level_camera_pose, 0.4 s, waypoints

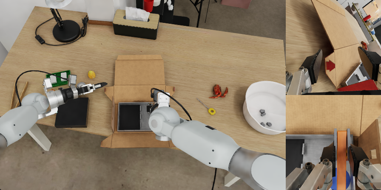R 60 989 498, -1 81 58, 100 0 1, 20. L -178 976 590, 85 27 45, 46 -80 -38, 55. Camera 1049, 0 88 48, 100 0 0
R515747375499581558600500501020 L456744397585527545546420462055

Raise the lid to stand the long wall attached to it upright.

R515748374500582558600499501000 L459746400586522545541417463056
